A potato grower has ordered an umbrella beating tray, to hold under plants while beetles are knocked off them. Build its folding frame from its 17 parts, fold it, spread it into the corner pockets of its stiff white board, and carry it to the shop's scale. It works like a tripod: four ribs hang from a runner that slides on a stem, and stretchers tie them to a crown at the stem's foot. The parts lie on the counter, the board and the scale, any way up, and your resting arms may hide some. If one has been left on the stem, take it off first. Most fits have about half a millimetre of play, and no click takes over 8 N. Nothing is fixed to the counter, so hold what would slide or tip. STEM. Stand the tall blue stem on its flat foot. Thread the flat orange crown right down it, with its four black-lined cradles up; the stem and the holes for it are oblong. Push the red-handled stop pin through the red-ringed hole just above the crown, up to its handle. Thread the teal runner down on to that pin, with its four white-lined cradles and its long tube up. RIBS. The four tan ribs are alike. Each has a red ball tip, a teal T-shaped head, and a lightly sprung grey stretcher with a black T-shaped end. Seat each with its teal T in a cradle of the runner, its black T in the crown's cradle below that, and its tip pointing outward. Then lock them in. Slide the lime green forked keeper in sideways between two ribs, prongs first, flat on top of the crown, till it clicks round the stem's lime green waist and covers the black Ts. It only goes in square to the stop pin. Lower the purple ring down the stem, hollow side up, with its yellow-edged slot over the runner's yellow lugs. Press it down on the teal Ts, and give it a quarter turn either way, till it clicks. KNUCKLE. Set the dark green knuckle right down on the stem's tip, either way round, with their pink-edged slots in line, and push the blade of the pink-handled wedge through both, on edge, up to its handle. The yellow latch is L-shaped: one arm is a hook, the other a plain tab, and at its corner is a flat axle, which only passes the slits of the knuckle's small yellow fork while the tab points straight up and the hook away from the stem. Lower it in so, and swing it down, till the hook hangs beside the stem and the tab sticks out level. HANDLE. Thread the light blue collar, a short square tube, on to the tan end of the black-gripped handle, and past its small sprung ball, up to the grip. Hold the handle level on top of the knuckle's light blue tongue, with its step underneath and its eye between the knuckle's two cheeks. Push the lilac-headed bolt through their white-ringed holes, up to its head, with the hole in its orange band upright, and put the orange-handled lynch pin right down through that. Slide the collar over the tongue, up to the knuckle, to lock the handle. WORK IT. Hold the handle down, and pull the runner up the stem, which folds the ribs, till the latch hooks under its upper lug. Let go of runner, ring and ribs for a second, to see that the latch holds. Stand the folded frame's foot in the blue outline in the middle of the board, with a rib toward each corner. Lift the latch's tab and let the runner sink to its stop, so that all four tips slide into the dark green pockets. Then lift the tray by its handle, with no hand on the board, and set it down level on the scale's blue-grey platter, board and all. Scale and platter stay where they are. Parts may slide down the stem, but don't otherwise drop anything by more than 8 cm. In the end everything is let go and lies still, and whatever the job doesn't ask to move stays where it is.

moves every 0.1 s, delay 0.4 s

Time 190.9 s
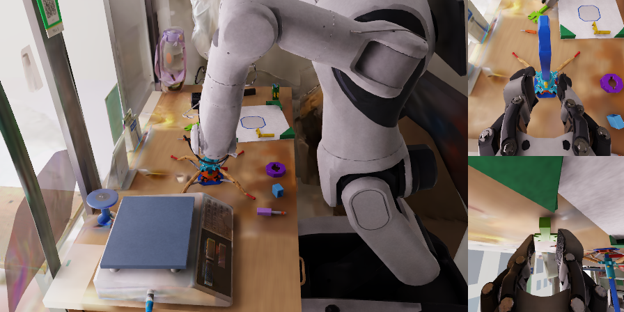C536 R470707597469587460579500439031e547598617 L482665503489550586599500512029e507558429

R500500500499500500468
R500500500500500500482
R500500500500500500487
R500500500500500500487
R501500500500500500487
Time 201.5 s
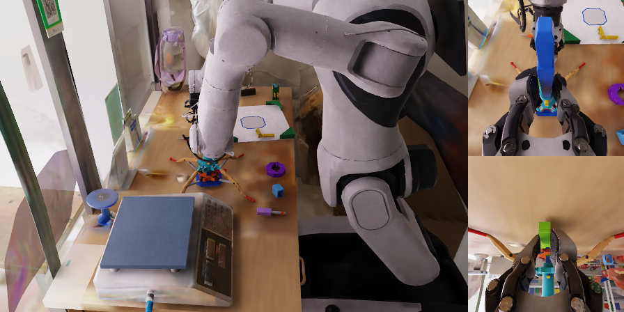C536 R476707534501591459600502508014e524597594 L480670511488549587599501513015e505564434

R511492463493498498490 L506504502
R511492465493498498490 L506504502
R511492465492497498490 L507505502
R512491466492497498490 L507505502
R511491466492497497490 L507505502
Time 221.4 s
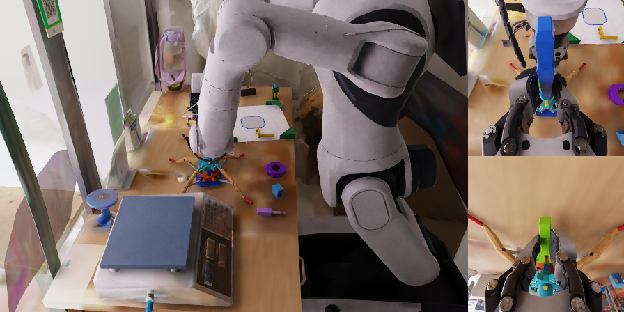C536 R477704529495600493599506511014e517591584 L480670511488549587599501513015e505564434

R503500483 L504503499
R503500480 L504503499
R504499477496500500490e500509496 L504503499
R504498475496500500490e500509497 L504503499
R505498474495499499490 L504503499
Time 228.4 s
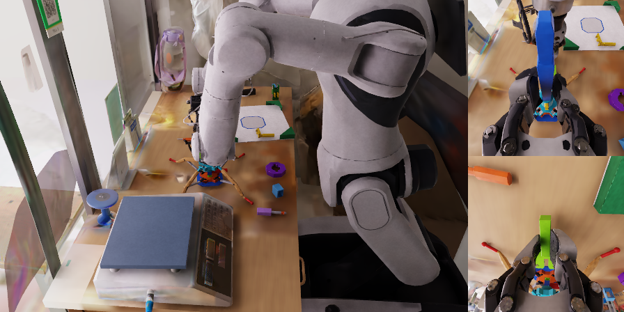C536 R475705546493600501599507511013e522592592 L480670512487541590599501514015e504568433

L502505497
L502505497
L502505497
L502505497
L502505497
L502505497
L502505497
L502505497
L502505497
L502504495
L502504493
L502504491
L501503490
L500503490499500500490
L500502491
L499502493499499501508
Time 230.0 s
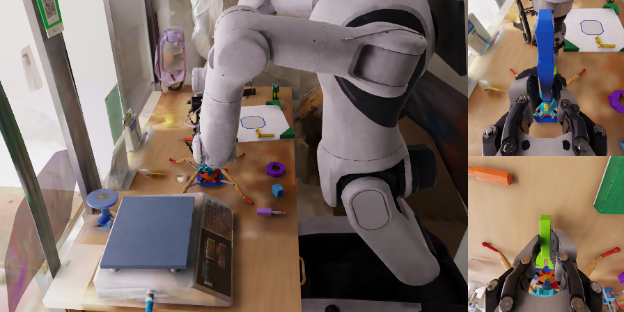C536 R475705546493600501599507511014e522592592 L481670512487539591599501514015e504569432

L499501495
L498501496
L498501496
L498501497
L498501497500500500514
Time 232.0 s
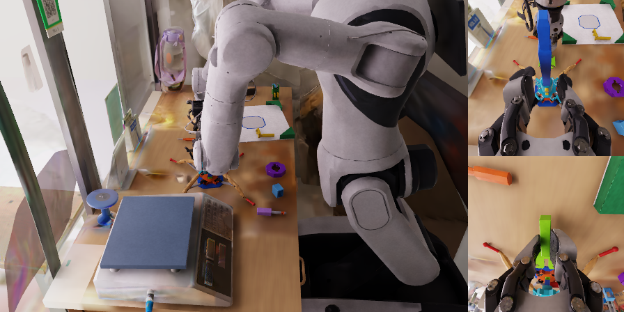C536 R475705546493600501599507511014e522592592 L482667500487540591599502514030e505565426

L501497494
L501497494
L501498495
L501499497
hold
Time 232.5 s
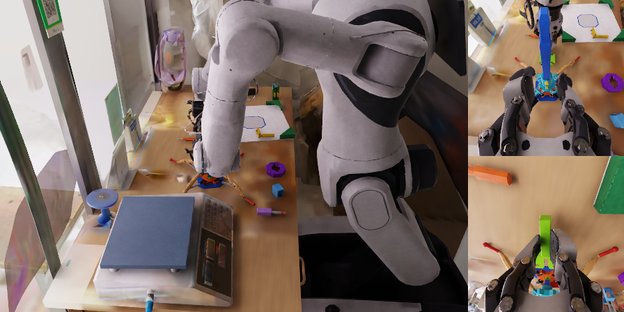C536 R475705546493600501599507511014e522592592 L483665496487540591599502514030e506563424

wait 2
R500504499502499500490 L498505499497504500500
R501508497504499499490 L495510497494507501500
R501510497504499499490 L488515495492511503500
R501509498 L487519493490515502500
R501507500 L485521493489515503500
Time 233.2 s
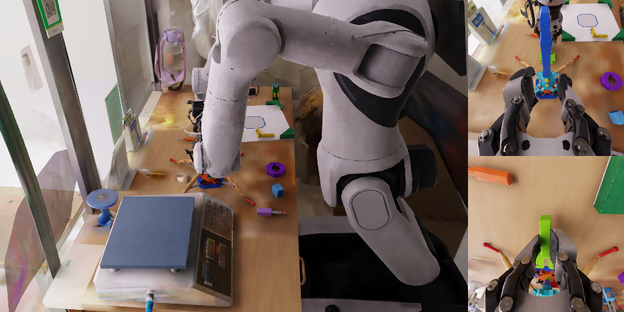C536 R475705546493600501599507511014e521592592 L483665495488540591599501513030e506562423

R501506501 L485521493489515503500
R501503500 L486521493490516502500
L485521494490516503500
R500500500501499499517 L485521494490515503500
R500500500501499499517 L485521494490515503500
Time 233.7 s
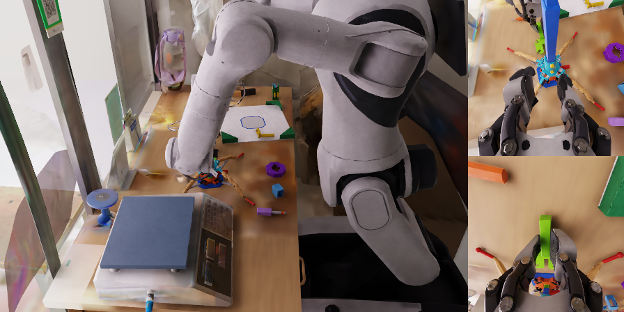C536 R475709545494600505599505512014e520595588 L478673491507554584599504489030e505565431

R500497502495500499523 L485521494490515503500
R500495504491500497513 L487519495491514502500
R498494505493500498507 L491513497494509502500
R496494503494501499500 L493511498495507502500
R499494502494500498500 L495510498495508501500
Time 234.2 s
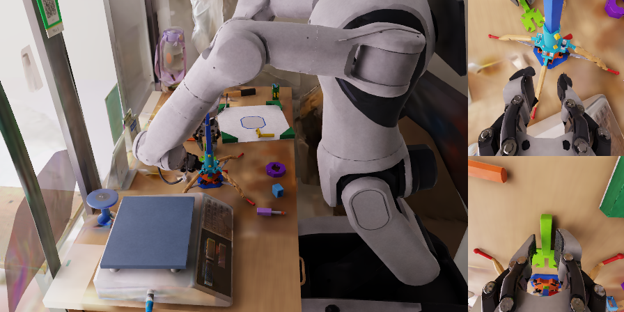C536 R476709545495600504599504513030e520595588 L471683487527569567592503461030e503576440

R498495503495500499500 L494510499496507501500
R497496502496500499500 L495509499497505501500
R498496502496500499500 L496507499497505501500
R498497502 L498505500498503501500
R499496503496500499500 L499503502
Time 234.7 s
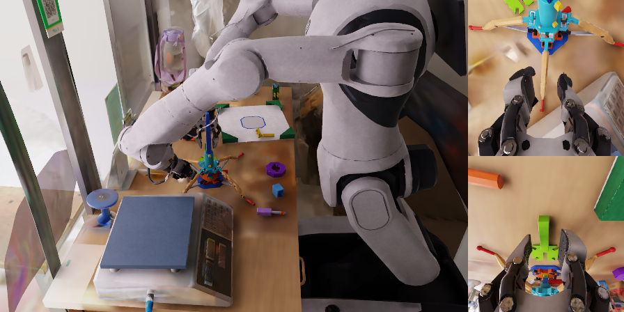C536 R476707546499600491599502512039e523594593 L467689484535577554584500446030e504588445

R499494501493499498500 L501501501
R498494504493500498500 L501501502
R498495503495500499500
R498498502
hold
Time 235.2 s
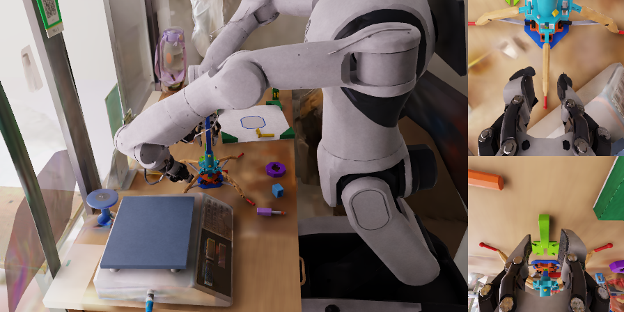C536 R476706547501599483599501512039e524594596 L466691483537579549581499442030e505594446

hold
hold
hold
L503507505500501500500
L506512509500502501500
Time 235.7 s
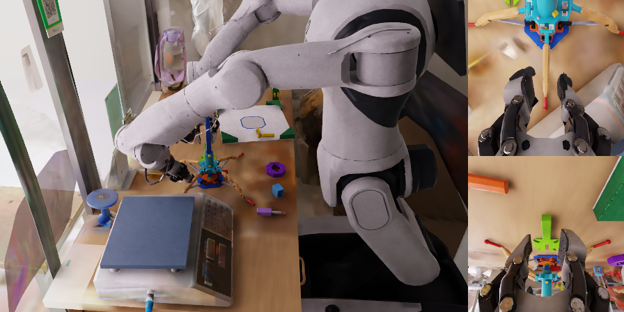C536 R475704548502597477599501512039e526594598 L466691484537579549581499441030e506594446

L508514509
L506509506501501500500
L504507504
L503507505
L503506505
L503505503
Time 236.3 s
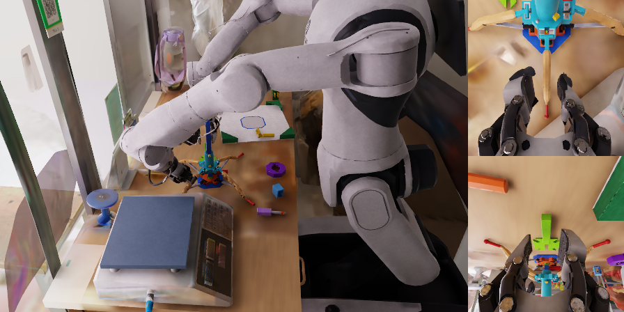C536 R475704548502597477599501512039e525594598 L468695487537579549580500440030e506597447

L502504503
L502504503
L503505504
L502505503
L502503502500501500470
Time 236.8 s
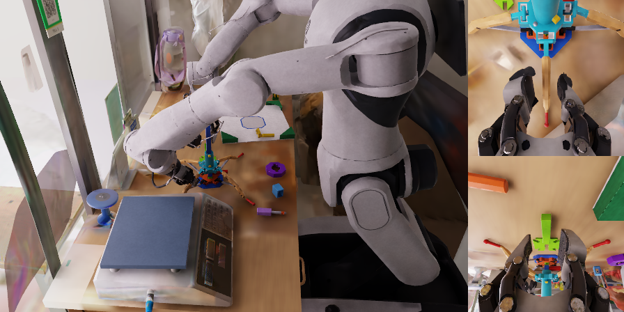C536 R475704548502597477599501512039e525594598 L469699488537579549580500440030e507600448

L501500501500501500470
L500500500500500500483
L500500499500500500490
L499500499500500500490
L500500499500500500490
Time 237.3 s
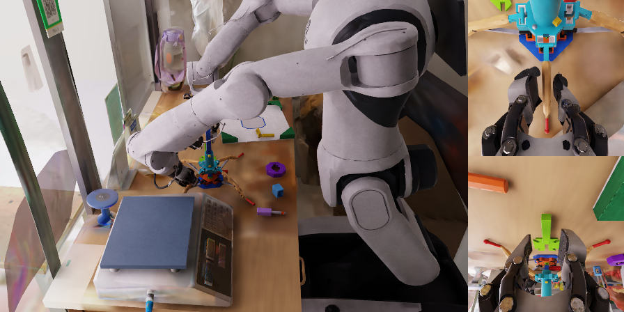C536 R475704548502597477599501512039e525594598 L470700490537579549579500439015e508601448

hold
hold
hold
hold
L499497500
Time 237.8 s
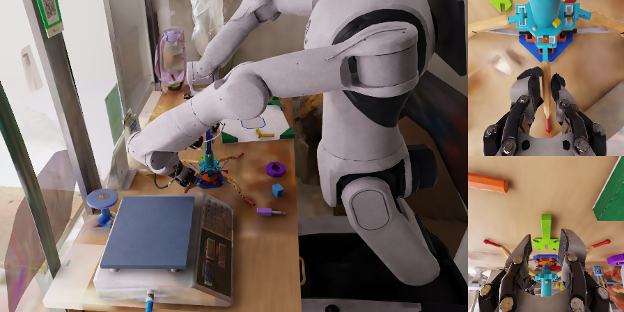C536 R475704548502597477599501512039e525594598 L470700490537579549579500439012e508602449

L499495500
L500494501499500501490
L502494501498500502490
L504494504496500503490
L504496506495500504490
L504497506497501503490
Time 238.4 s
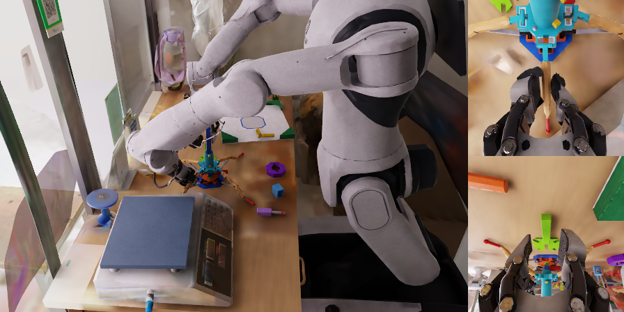C536 R475704548502597477599501512039e525594598 L470699490537579548579500439012e507599449

L503498503
L502499502
L501499502
hold
hold
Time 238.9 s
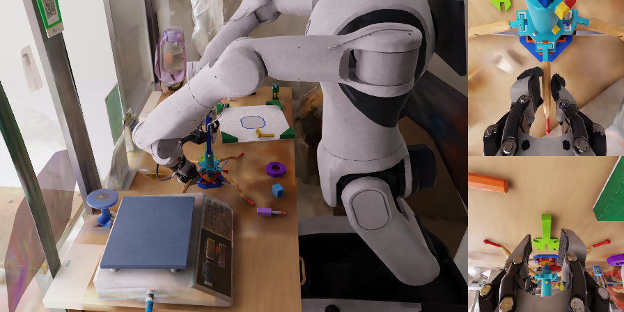C536 R475704548502597477599501512039e525594598 L471698490532584543579501439012e506589452

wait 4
L500502499500500501506
L501503499500501503500
L501503499
L501502500
L500503500
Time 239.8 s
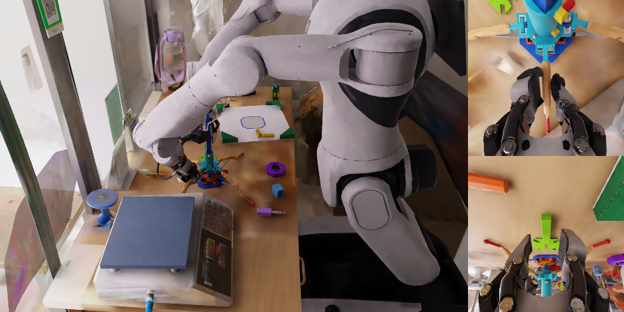C536 R475704548502597477599501512039e525594598 L471698491532584543579501439012e506588452

L500504500
L499503500
L499502500
L499501500
L499501501e499504495
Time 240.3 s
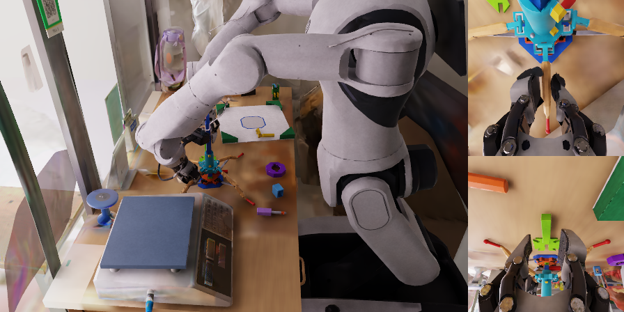C536 R475704548502597477599501512039e525594598 L471699491531585543579503438012e506588452

L498501501e499505494
L498501501
L498501501
L499502500
hold
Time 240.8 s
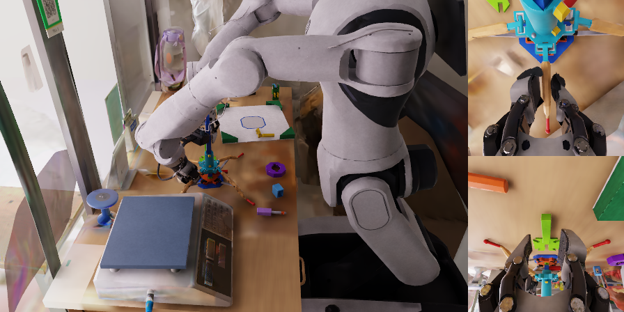C536 R475704548502597477599501512039e525594598 L471699491531585542578503438012e506589452

L500501499
L501501498
L501501498
L501501498
L501501498
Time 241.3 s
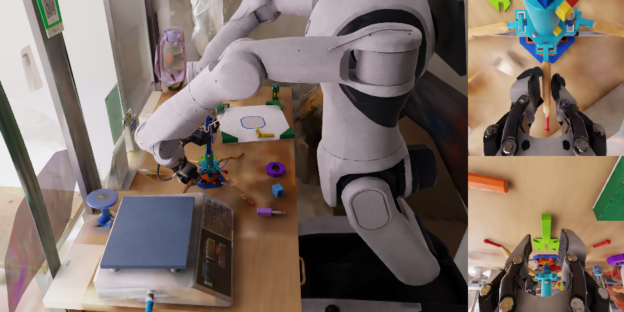C536 R475704548502597477599501512039e525594598 L471700492531585543578503438012e506590451

L501501498
L501501498
L501501498
L500501498
hold
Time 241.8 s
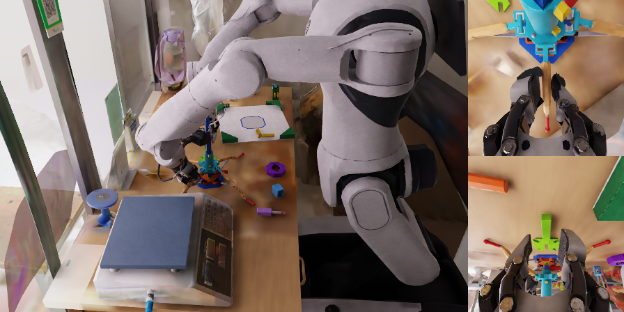C536 R475704548502597477599501512039e525594598 L471700491531585543578503438012e505589451

hold
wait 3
L500501499500499499490
L500502499500498498490
hold
L499501500
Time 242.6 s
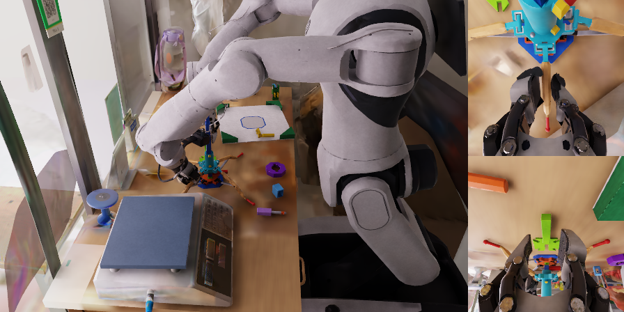C536 R475704548502597477599501512039e525594598 L471700491531585543579503438012e505589450

L499501501
L499501502
L500501501
L500501501
hold
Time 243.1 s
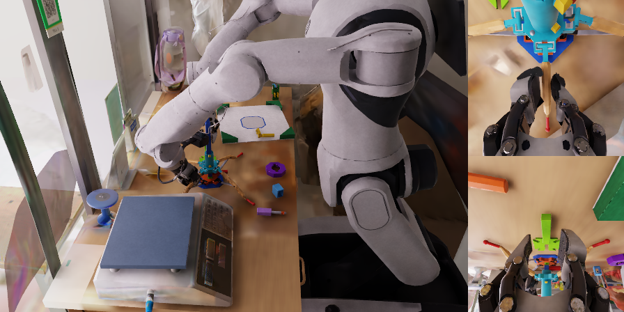C536 R475704548502597477599501512039e525594598 L471701491531584544580502440012e506591450

L500502501
hold
hold
hold
hold
hold
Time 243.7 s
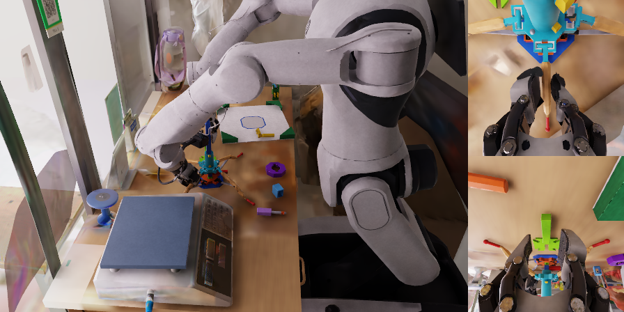C536 R475704548502597477599501512039e525594598 L471701491531584544580502440012e506591450

hold
L501500500500500500514
L501500500
L500500501500500500496
L499499501500500500490
L500499501500500500494
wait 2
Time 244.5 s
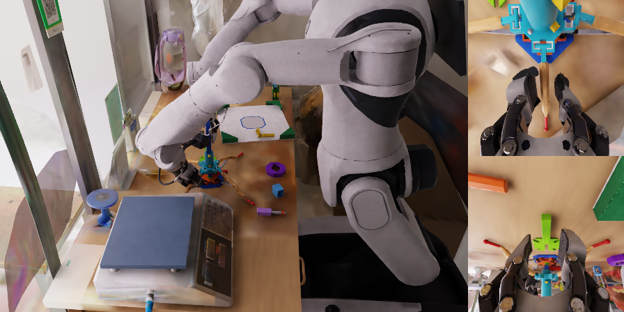C536 R475704548502597477599501512039e525594598 L472702491531584544580501440020e506592450

hold
L500500501500500500508
L500500501500500500508
L500500500500500500505
hold
hold
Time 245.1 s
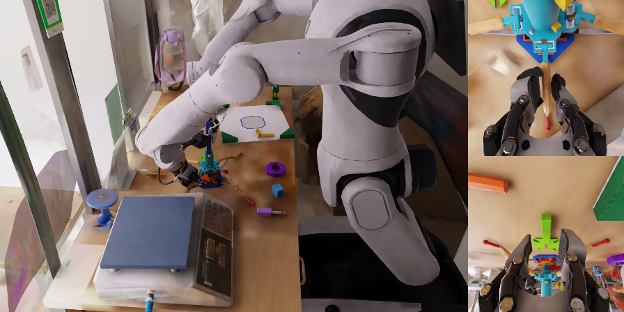C536 R475704548502597477599501512039e525594598 L471702491531584543580502440014e506592450

hold
L497493496500500500505
L495487493500500500505
L490477488
L488471484
L491481489
L496494495
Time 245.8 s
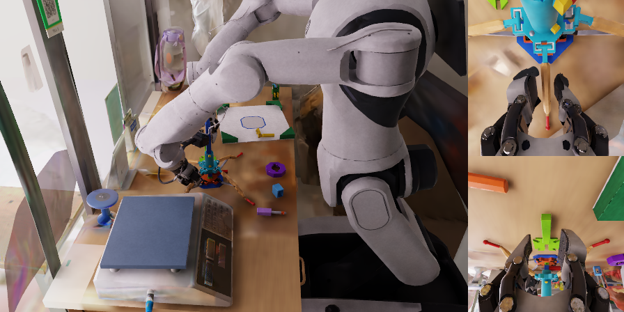C536 R475704548502597477599501512039e525594598 L471700490532584544580501439022e506590450

hold
hold
hold
L502497499501495500505
L504494500502491500505
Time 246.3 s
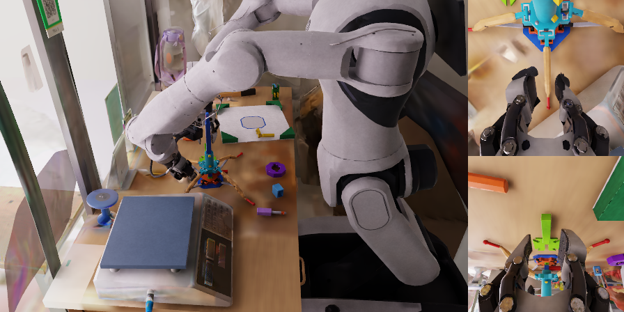C536 R475704548502597477599501512039e525594598 L468692486531584544580502440023e504583448

L507489501503486500500
L509487502504483500500
L514487501504482500500
L516489502504482500500
L518491502504482499500
L519492502504482499500
L521493502504482500500
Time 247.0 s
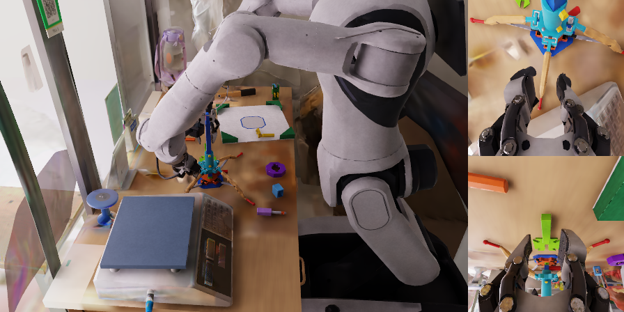C536 R475704548502597477599501512039e525594598 L470689487519582553591505460028e504572443

L522494502504482500500
L523496502504482499500
L523498503504482499500
L523499503504482499500
L523500503504483499500
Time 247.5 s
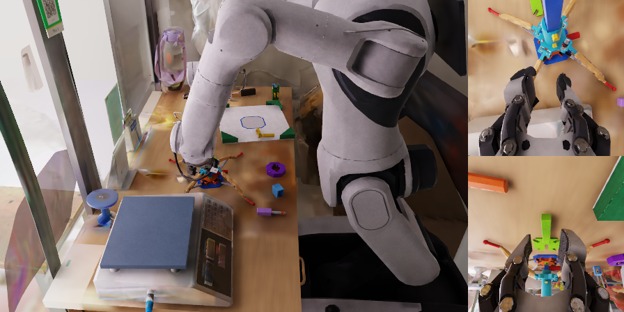C536 R475704548502597477599501512039e525594598 L478685488498578563599508493028e505561436

L523503503504482499500
L523504503505482499500
L522506503505483499500
L520507502504483499500
L514505503503490499500e499520486
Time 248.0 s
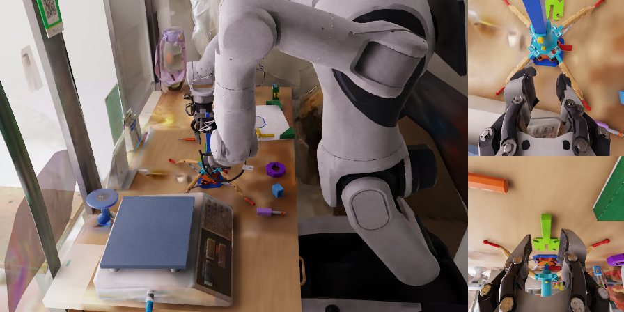C536 R475704548502597477599501512039e525594598 L488685488476574563596508528028e506561429

L512505503503491499500e500521486
L507505501503488500500
L511506502503489499500
L507504502502494499500
L506504502502495499500
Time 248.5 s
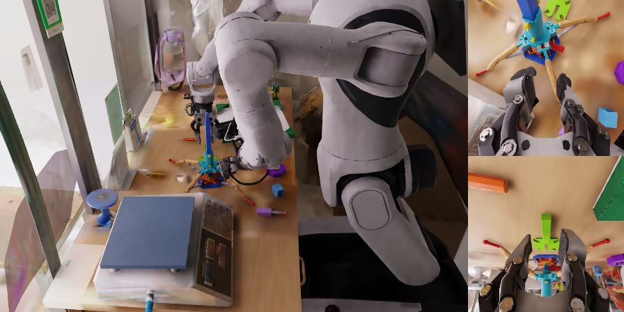C536 R475704548502597477599501512039e525594598 L496687489459569559585505553028e505570422

L503504501502492500500
L505506501502492499500
L505505501502492499500
L503504501501493500500
L503503501501496500500
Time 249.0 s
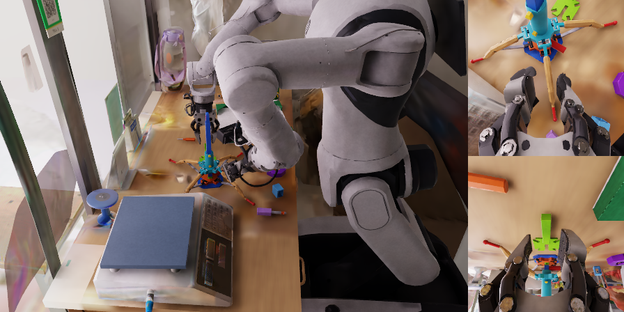C536 R475704548502597477599501512039e525594598 L498690489450567554575503566028e505580418

L501501501
Le499498504
Le498497504
hold
hold
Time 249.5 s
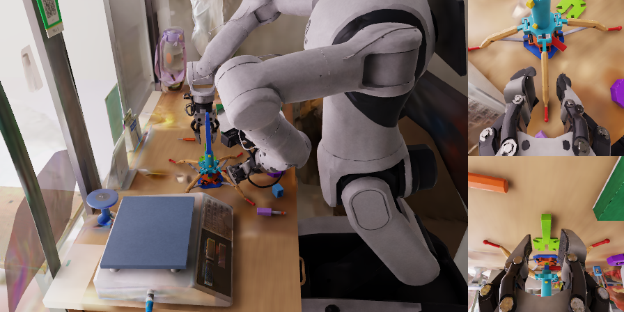C536 R475704548502597477599501512039e525594598 L500692490445567550568501573028e507587416

hold
hold
L494505504
L490510508
L491511509
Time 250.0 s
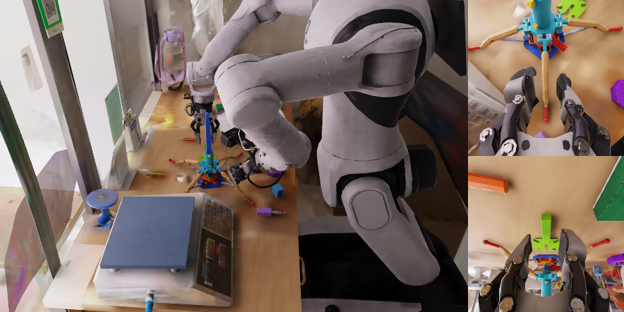C536 R475704548502597477599501512039e525594598 L500692489445566550568501573028e506587417

L495507507
L496506506
L496506505
L497506504e498502512
L499504504e498500511
L498503504
